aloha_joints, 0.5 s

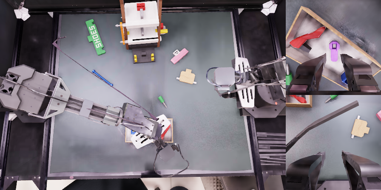R joints 9 -36 46 -4 62 10, -17 -237 185, 0 34 -94, 100 0 0, 29. L joints -17 34 -7 0 61 34, -146 2 32, -1 -1 -100, -58 82 -1, 28. Camera -160 30 802, 21 0 -98, -2 -100 0
[-0.299, 0.599, -0.122, -0.001, 1.067, 0.602, 0.52, 0.156, -0.629, 0.796, -0.077, 1.075, 0.181, 0.54]

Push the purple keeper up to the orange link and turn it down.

[-0.299, 0.631, -0.122, -0.002, 1.053, 0.601, 0.53, 0.156, -0.629, 0.796, -0.077, 1.075, 0.181, 0.54]
